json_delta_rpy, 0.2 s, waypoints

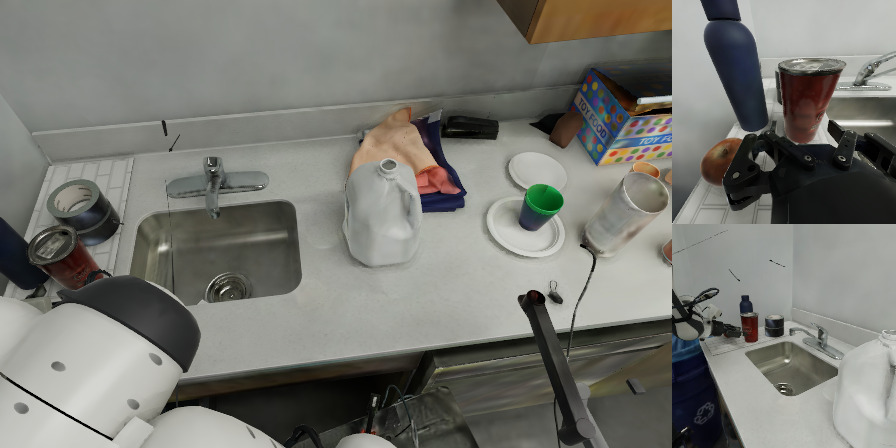R 588 370 59, 93 -16 -33, -18 -98 -1, 88. Camera 15 -5 824, 56 -19 -80, -33 -94 0

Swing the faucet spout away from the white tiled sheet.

{"arm": {"position": {"x": -50.5, "y": -48.0, "z": 6.1}, "rotation": {"roll": 6.4, "pitch": 4.3, "yaw": -3.6}}}
